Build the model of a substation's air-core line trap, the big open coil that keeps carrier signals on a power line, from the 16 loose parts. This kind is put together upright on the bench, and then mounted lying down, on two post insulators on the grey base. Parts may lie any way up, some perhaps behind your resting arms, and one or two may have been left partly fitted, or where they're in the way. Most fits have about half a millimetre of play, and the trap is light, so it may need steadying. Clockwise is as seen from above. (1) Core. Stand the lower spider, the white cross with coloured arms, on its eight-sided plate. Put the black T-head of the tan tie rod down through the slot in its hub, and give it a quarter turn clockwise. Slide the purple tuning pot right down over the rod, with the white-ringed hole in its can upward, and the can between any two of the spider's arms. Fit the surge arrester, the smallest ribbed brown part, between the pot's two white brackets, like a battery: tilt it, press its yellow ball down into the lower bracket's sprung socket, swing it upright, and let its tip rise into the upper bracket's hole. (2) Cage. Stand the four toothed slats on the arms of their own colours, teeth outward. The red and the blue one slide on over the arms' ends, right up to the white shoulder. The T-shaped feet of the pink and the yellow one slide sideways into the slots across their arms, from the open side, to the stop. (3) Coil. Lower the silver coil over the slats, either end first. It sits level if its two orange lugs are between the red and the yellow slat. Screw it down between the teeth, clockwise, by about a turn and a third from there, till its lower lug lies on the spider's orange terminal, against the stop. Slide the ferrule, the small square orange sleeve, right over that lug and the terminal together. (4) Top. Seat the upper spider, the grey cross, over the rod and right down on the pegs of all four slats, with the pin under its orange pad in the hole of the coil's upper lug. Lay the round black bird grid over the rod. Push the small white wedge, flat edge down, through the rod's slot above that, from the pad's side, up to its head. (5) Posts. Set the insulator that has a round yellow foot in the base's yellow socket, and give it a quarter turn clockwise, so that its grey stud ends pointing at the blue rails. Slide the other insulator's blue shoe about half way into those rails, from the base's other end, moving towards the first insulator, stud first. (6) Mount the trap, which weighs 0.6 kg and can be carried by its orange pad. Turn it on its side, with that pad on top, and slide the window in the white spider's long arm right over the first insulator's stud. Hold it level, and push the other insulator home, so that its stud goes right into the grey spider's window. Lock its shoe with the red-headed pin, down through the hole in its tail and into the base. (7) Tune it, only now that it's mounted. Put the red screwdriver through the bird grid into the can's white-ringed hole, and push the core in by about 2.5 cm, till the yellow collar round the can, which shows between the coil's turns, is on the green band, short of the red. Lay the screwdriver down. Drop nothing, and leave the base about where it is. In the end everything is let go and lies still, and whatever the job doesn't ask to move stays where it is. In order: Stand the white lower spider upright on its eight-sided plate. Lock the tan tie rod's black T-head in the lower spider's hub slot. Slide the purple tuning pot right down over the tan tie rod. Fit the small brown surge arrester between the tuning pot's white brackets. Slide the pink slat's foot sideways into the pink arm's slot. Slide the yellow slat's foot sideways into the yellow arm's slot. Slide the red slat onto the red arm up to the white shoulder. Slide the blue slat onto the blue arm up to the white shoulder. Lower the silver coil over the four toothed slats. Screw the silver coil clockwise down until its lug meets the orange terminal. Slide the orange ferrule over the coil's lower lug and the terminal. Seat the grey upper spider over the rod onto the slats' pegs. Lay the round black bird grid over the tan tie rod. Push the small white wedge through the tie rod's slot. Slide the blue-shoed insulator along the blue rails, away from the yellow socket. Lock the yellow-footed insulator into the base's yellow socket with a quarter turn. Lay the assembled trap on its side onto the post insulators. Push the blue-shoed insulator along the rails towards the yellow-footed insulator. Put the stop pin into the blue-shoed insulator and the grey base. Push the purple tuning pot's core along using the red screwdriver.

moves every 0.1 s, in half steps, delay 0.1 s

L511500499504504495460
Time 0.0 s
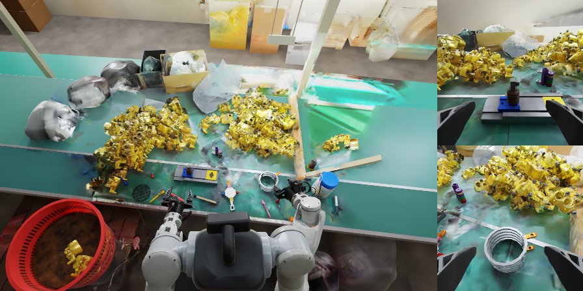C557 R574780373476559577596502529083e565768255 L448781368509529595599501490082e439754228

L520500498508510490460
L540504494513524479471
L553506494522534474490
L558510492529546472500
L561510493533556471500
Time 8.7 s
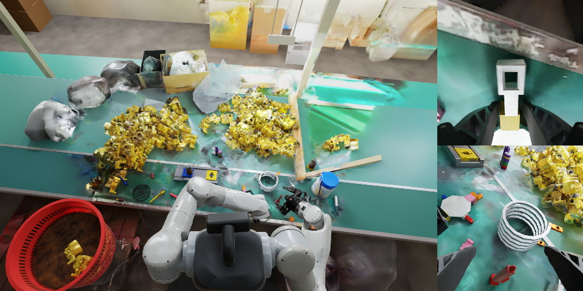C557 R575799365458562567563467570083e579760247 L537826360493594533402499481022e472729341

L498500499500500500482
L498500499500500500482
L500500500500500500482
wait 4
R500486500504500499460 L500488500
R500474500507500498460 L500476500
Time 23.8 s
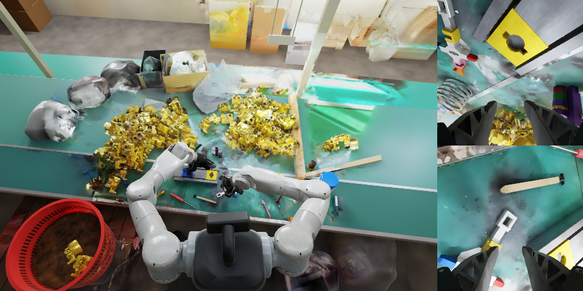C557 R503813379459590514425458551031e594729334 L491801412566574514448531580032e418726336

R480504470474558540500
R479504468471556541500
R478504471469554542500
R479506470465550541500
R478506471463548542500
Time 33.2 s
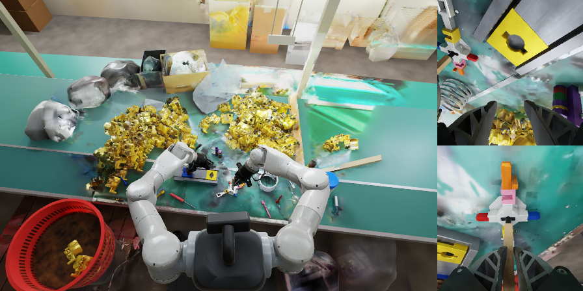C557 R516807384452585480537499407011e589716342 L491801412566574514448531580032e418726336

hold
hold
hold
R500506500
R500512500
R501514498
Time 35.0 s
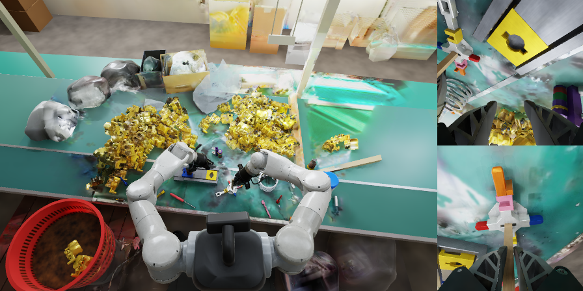C557 R515810385449585489520500402011e593718339 L491801412566574514448531580032e418726336

R502502494498548499491
R503502492498548499491
R503502492498548499490
R503502492498548499490
R501502492500548500490
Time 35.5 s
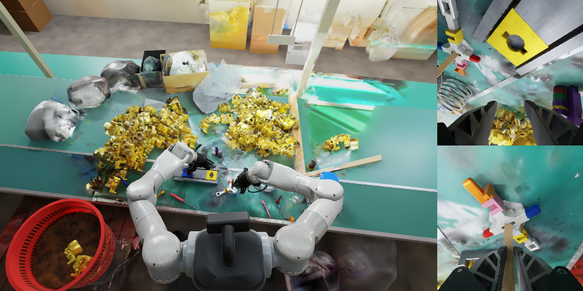C557 R515810385449585513475500403011e602720331 L491801412566574514448531580032e418726336

R503500492501548498490
R504500493499546497490
R503500492498546499491
R501500492499546502491
R499500491499546502491
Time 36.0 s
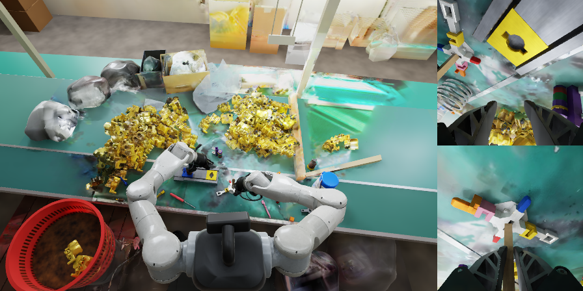C557 R516810385461586534435501424011e604727325 L491801412566574514448531580032e418726336

R496500492497544501491
R494500492497536501491
R494500494500532500491e484536492
R494500494500526500491e484534492
R494502494499522502491
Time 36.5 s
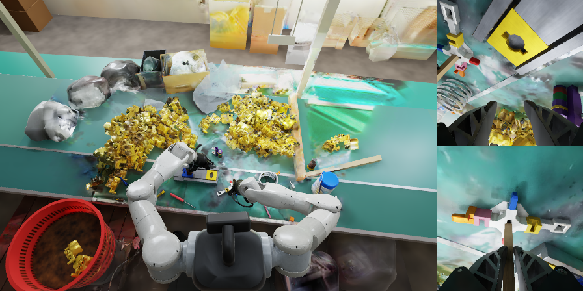C557 R517810385477586546412501453011e602735323 L491801412566574514448531580032e418726336

R496500494499520502491
R496500494497518501491
R496500494497514501491
R495500496499512502491
R497500497499506502491
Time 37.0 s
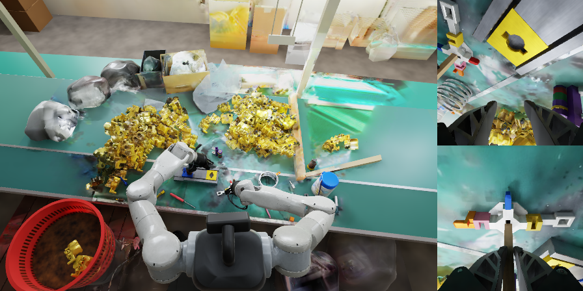C557 R517810384484586549405501468011e598740322 L491801412566574514448531580032e418726336

R497500497
R497500497
hold
hold
hold
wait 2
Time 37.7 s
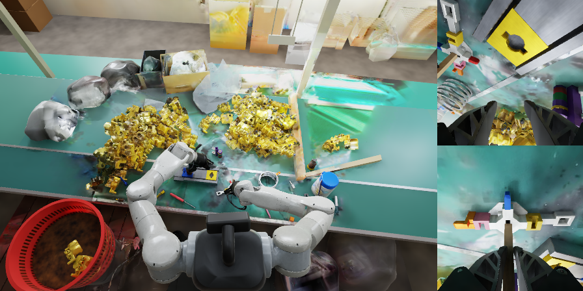C557 R516810384485586549405500470011e598740322 L491801412566574514448531580032e418726336

hold
hold
R500500500500500500514
R500500500500500500511
R502500501500500500508
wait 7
L499496496494496498500
L500490494489490494500
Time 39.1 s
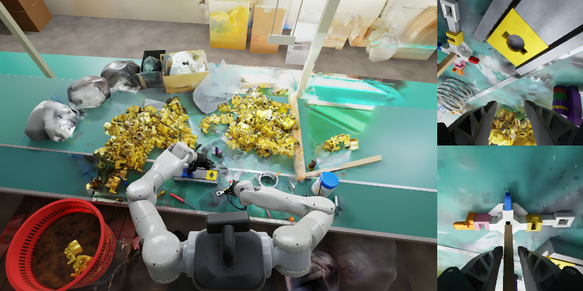C557 R516810384484586549405500470021e598740322 L491801412566574513448531580032e418726335

L499482489478478490500
L502478482466470489500
R501488496 L505472474455462485500
R501478490 L506472470446456484500
R505452479 L504480470448460485500e480504483
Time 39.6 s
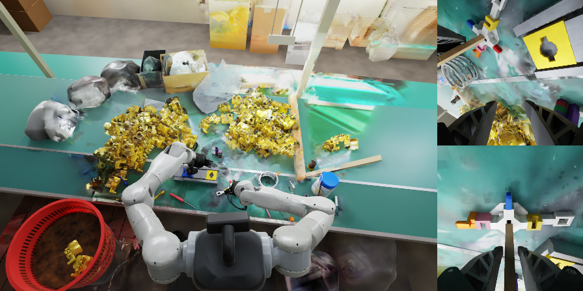C557 R517809383485586549405500470021e599740322 L491795408570571510435558549032e414728332

R509432467502500501500 L506486470452464486500e482494490
R508420465506500502500 L499496472453466490500
R507422460508500503500 L504496470453466490500
R497434491508500503500 L503502467451466490500
R485446520 L503506467448466491500e486480497
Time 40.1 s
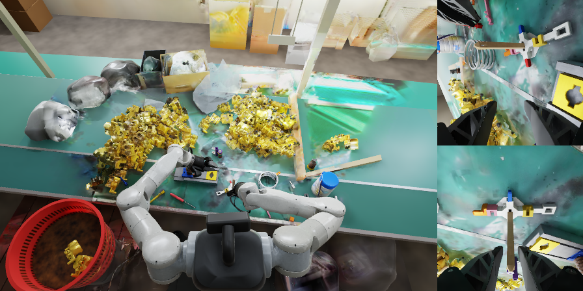C557 R519792376485584552404501470021e604735320 L493792400577564504436577493032e410729329

R471462566508502503500 L502516469442464491500e491480501
R460478600511502504500 L501516471439462492500
R457496616511502504500 L499526472435462493500
R457502623511504504500 L498528474435464493500
R457510623512504502500 L499536478432464494500
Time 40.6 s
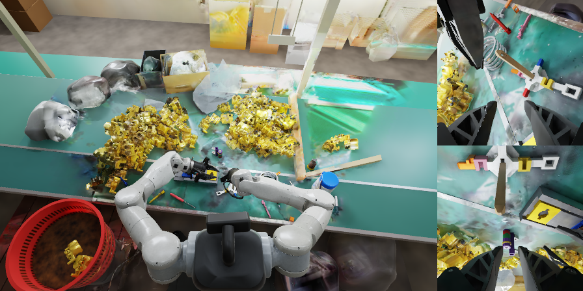C557 R510786396482579559404500471021e594736329 L494795393582557497457560433032e409727328

R457516623512504502500e424522538 L501540479432464494500
R460530618508504503500e421520533 L499540483440470497500
R462540612508504503500 L499538485446476497500
R471542600506504500500 L499532489456480498500
R476544585504504501500 L499528491466484499500
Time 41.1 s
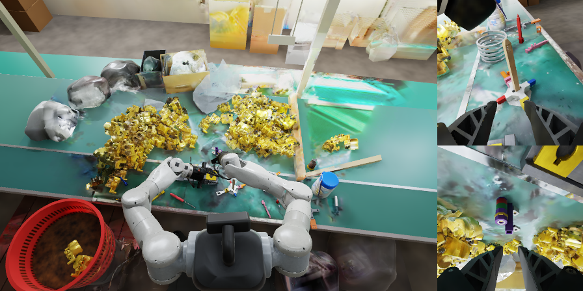C557 R498791426481572567404500472021e576739339 L495804388586549491482514403032e413732329

R485542564 L500518494479490499500
R493544546503502499500 L499512496485494499500
R497534527 L499506497492496499500
R499524515
R497510508
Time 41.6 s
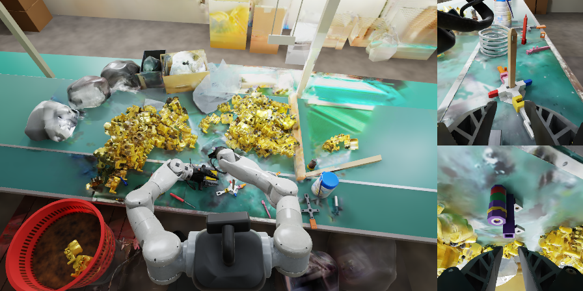C557 R494800439482570569404500474021e563739342 L495807387587548490489499401032e415735329

R499504502
hold
hold
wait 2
R498512506500500500518
R497522509498500499518
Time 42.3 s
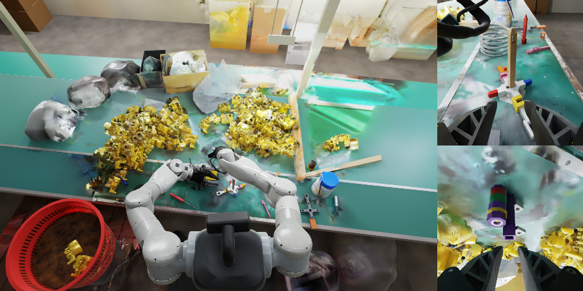C557 R494801440482570569404500474025e561739343 L495807387587548490489499401032e415735329

R494534517498500499510
R494538523
R497534522
R500526519
R500516513
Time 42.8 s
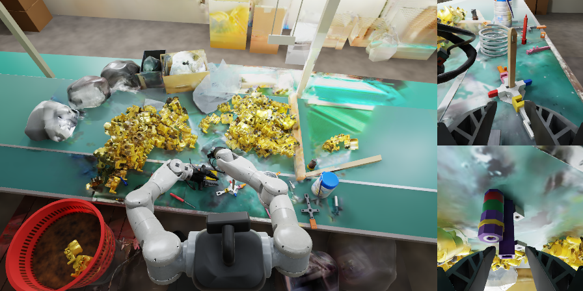C557 R492809444481571568404500473038e554739343 L495807387587548490489499401032e415735329

R501512509
R500506506
hold
hold
hold
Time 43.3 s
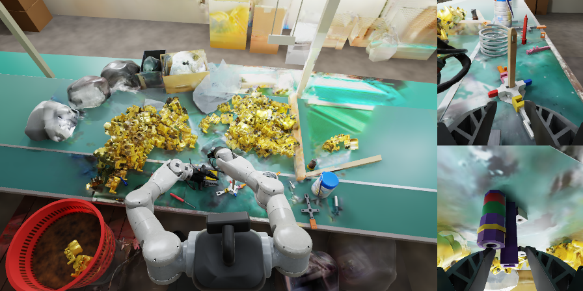C557 R492812446482571568404500474038e550739343 L495807387587548490489499401032e415735329

hold
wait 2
R500500500499500502463
R500500500499500502463
R502500501500500500477
R500500500500500500484
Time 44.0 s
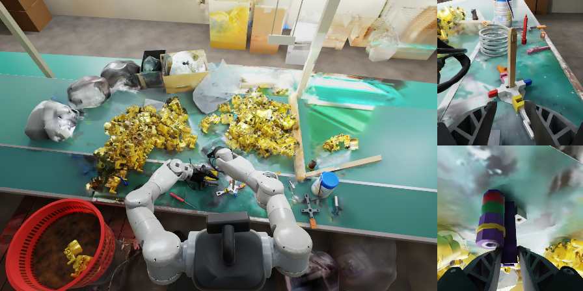C557 R492811446481571568404500473018e550739343 L495807387587548490489499401032e415735329

R500500500500500500484
R500500500500500500484
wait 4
R500488500
R501478498
R502456488496494499490
R505442479493486496490
R515428456489466490490
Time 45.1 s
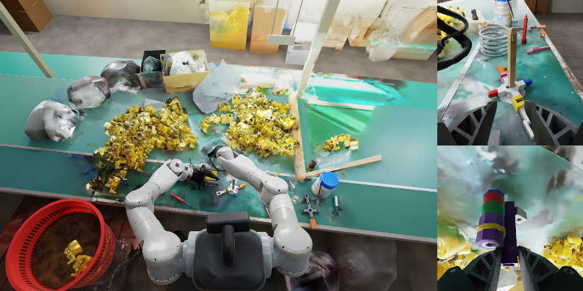C557 R493806444481573566404501471018e556737344 L495807387587548490489499401032e415735329

R520424429484450486490
R529424421484438486490
R525430420485432489490
R532442431488438492490
R527450437491442495490
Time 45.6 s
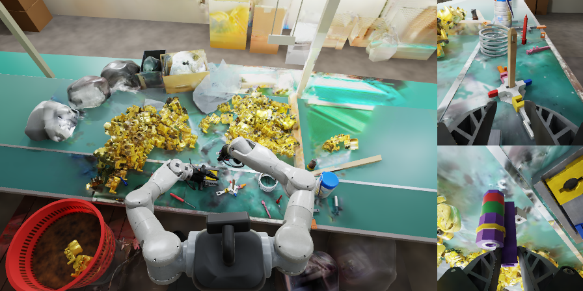C557 R499789425462584539431502428018e579722345 L495807387587548490489499401032e415735329

R529452434494438500490e542414495
R533450433494434504490e537422491
R541450427497432508490
R541448423499432515490
R539452420500438519490
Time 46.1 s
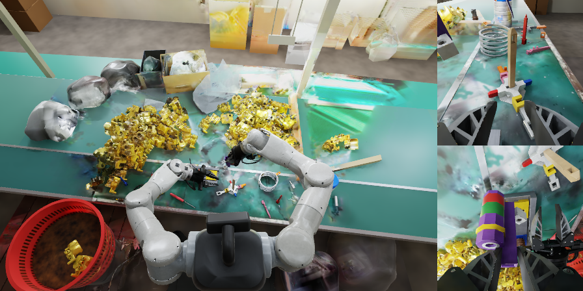C557 R506776406443582504486495401018e590705343 L495807387587548490489499401032e415735329

R537454422504444520490
R532464429504456518490
R526474437502466518490
R515498455501480511490
R510520470501492504490
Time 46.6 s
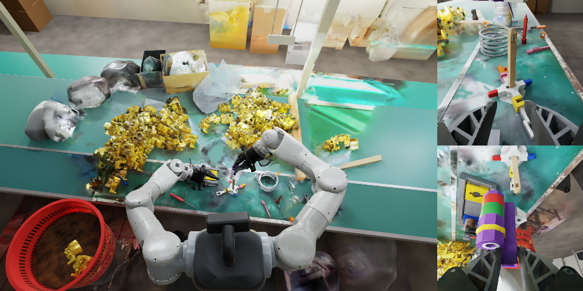C557 R515767388433572480528499404018e598703337 L495807387587548490489499401032e415735329

R504526482
R503524492
R501512498
R500504500
hold
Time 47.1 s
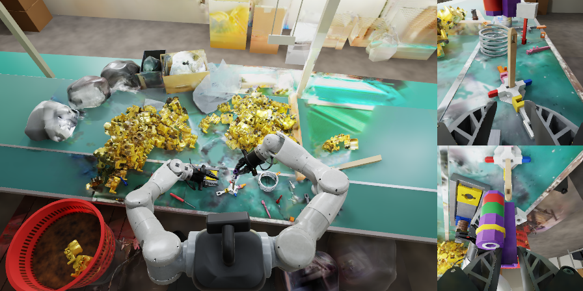C557 R516771385433571478530500405018e600705335 L495807387587548490489499401032e415735329

hold
R496510499
R497518497498502499490
R497520497
R499516497
R498512499
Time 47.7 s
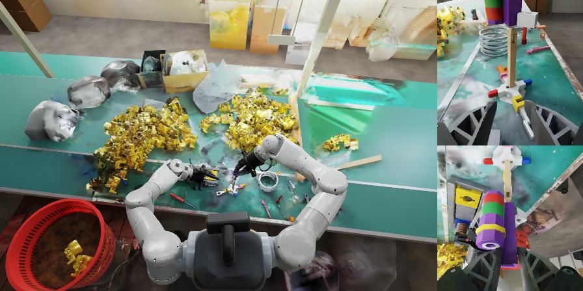C557 R515774384433571479530499405018e600706336 L495807387587548490489499401032e415735329

R500510500
R500512500
R500514500
R501528498
R500542500
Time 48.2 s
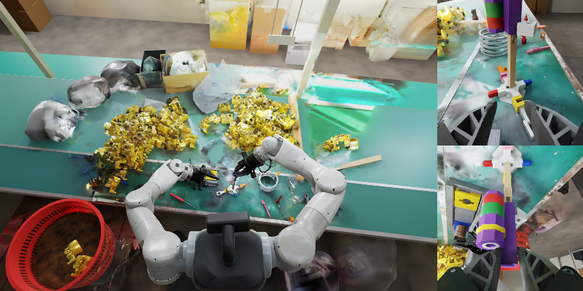C557 R515777384433571479530499404018e599707336 L495807387587548490489499401032e415735329

R501554498
R501560498
R503564499
R503564499
R501562498
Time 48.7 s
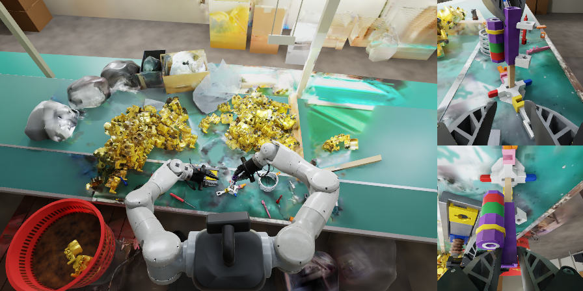C557 R515791384433571479530500405018e596712338 L495807387587548490489499401032e415735329

R501562498
R501550498
R503540499
R500524500
R501516498
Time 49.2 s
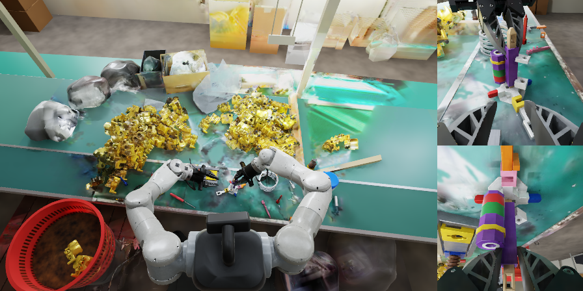C557 R515803384433571479530499405018e592718339 L495807387587548490489499401032e415735329

R500510500
R500510500
R500506500
hold
hold
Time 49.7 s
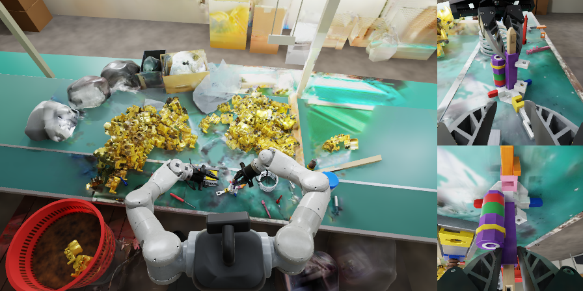C557 R515805384433571479530499405018e591719340 L495807387587548490489499401032e415735329

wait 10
R501502498501502498514
R501502498501502498508
R503502499500500500505
hold
hold
hold
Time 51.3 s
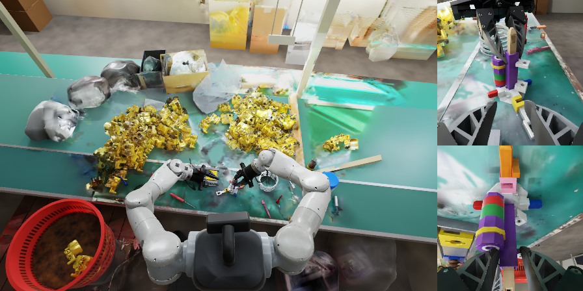C557 R515805384433571479529499404026e591719340 L495807387587548490489499401032e415735329

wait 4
Le501474515
Le504458525
hold
hold
L502492507
L500494506
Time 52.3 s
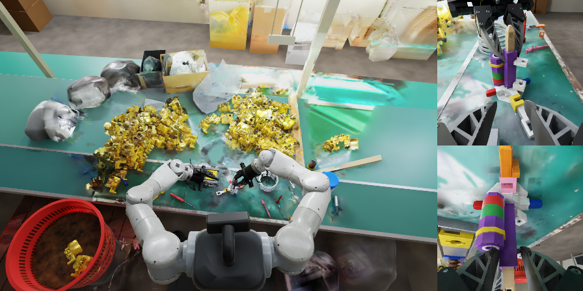C557 R515805384433571479529499404026e591719340 L495808386587548489489498401032e416731331

L500494506
L501496504
hold
hold
hold
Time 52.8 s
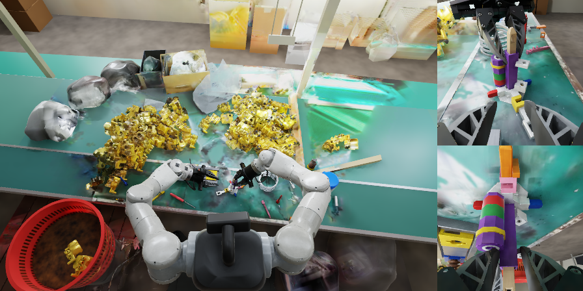C557 R515805384433571479529499404026e592719339 L495807387587548490489498401032e415730332

R508488503 L488496498501500503506
R515478505 L476492496503502505506
R527466496504492501500 L443486493499502515500
R535460484508486503500 L422480488499502521500
R534486456520466504500 L395472486501502530500
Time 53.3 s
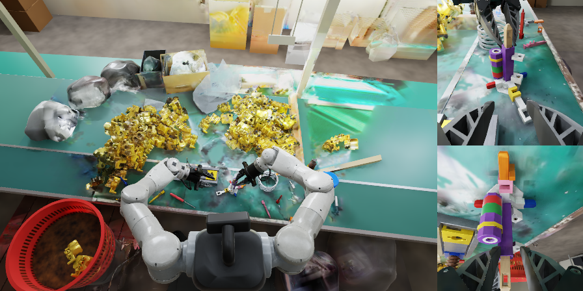C557 R519801384433571478532501405026e594717338 L487805386584554490489498401038e411725330

R530512430529448508500 L382470479500504538500
R521526420527444509500 L377472482500504542500
R519528426524446510500 L376478479502504545500
R513524435520454511500 L374484479505504548500
R513522443516464510500 L374488481505504548500
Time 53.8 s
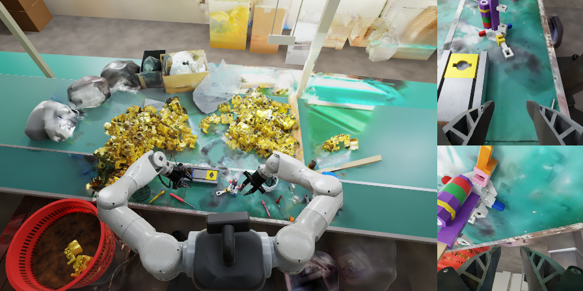C557 R527804368440573468568525432026e600716334 L454800381557581489488495401038e397710322

R507516460508478507500 L378492480507502549500
R503510472503486503500 L374494481508502551500
R501504485502494501500 L377496477509502549500
R498500493 L376498479509502549500
L377504477509502547500
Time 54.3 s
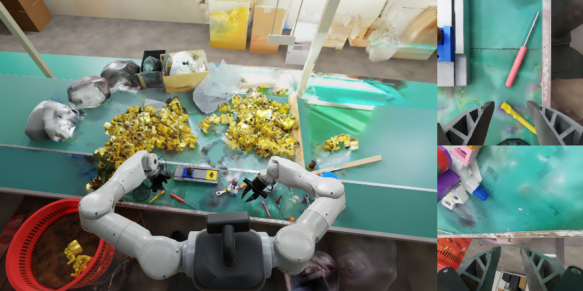C557 R528807361443574464577532445026e602717332 L420798377513599495488496401038e390701312

L377506477509504547500
L375512477508504545500
L377514477509502541500
L377524477508502539500
L381530479505502535500
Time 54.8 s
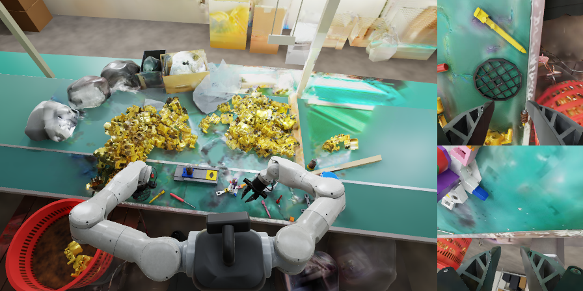C557 R528807361443574464577532445026e602717332 L386801372471596504485500401038e387700304

L391536480503502528500
L401540481502502524500
L429544486501500515500
L452548492501500509500
L473536497
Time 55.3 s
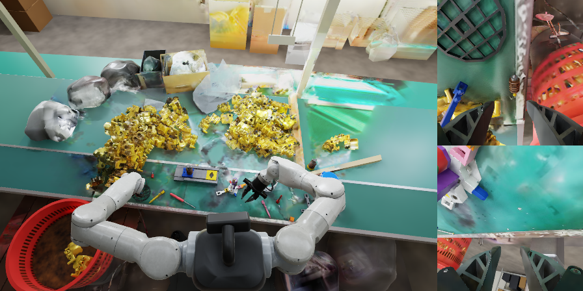C557 R528807361443574463577532445026e602717332 L363810369452587509483500402038e386703303

L483524494
L492512497
L496504499
hold
hold
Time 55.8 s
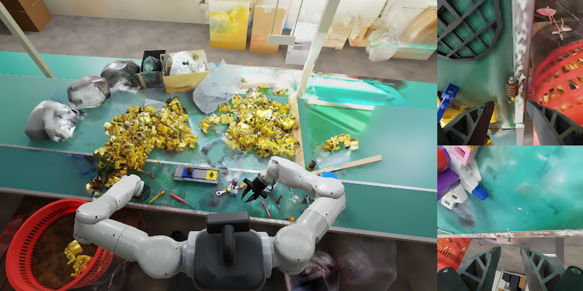C557 R528807360443574463577532445026e602717332 L360815369451587509483500402038e387705306

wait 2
L496514499498498499500
L492524497
L485536499499496502500
L481546500
L481538500
L482528496
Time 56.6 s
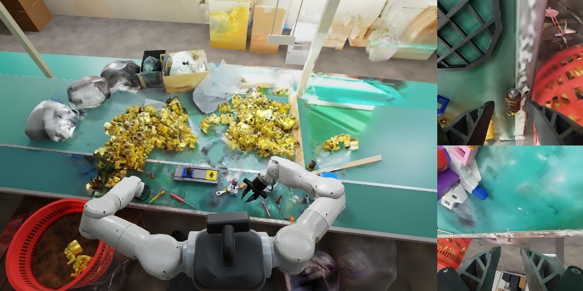C557 R528807360443574463577532445026e602717332 L358823369451587507485500401038e390709310

L489518501
L492514499
L496506501
hold
hold
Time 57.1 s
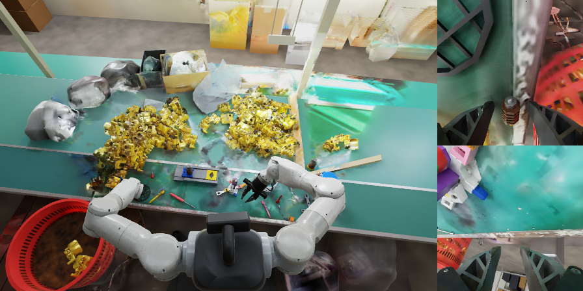C557 R528807360443574463577532445026e602717332 L356827369450586507485499401038e391711312

hold
L500500500500498500462
L500500500500498500462
L498500499500500500477
L498500499500500500483
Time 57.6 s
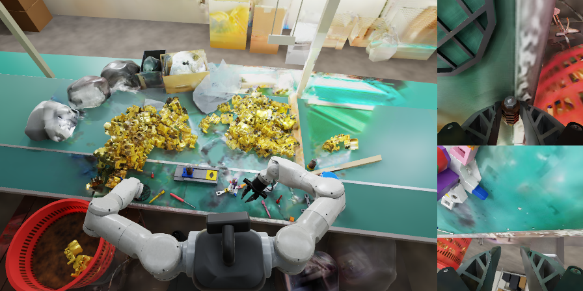C557 R528807360443574463577532445026e602717332 L356827369450587507485500401017e391712312

L498500499500500500483
L498500499500500500483
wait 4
Le492520478
Le484540459
L501502496e487550451
L497500495e491554451
L483502475495496503490e495560446
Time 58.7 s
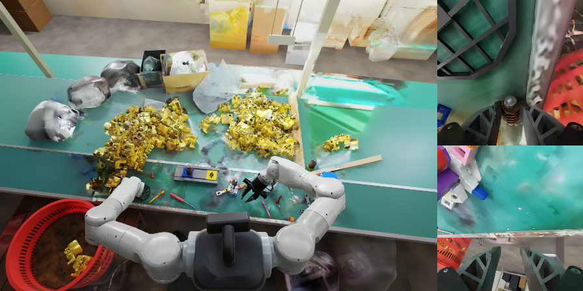C557 R528807360443574463577532445026e602717332 L359826373452587510484503401017e389719306

L470502463492496506490e499566441
L462500457490498509490e505578434
L458500454488498511490e512590428
L455500451488498511490e521600425
L447500444487496513490e531610422
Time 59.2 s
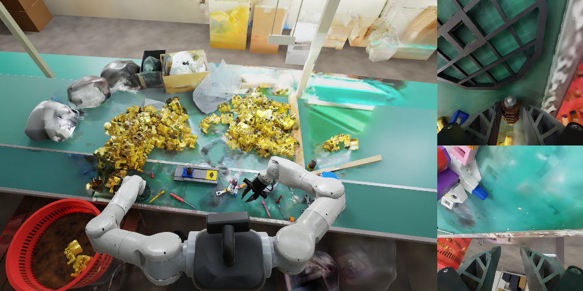C557 R528807360443574463577532445026e602717332 L363826377455589513483506402017e390728301

L438500435487494513490e540618419
L428500425487490515490e551624418
L419500416486488516490e563628420
L407500405483484518490e573630421
L396500395483482518490e567612427
